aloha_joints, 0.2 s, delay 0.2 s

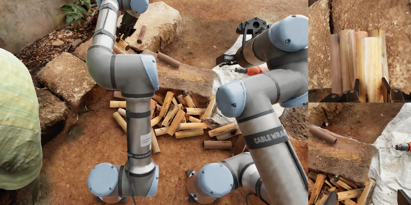R joints -71 -53 -112 -77 80 16, 377 -273 440, 50 -1 -87, 0 -100 1, 88. L joints -89 -134 -45 -104 119 -42, 730 214 249, -20 49 -85, 57 -65 -51, 35. Camera -96 20 964, 50 0 -86, 0 -100 0
[-1.559, -2.333, -0.788, -1.822, 2.084, -0.737, 0.40, -1.244, -0.927, -1.948, -1.342, 1.404, 0.275, 1.00]

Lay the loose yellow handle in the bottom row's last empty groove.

[-1.547, -2.375, -0.713, -1.882, 2.102, -0.781, 0.00, -1.244, -0.927, -1.948, -1.342, 1.404, 0.275, 1.00]
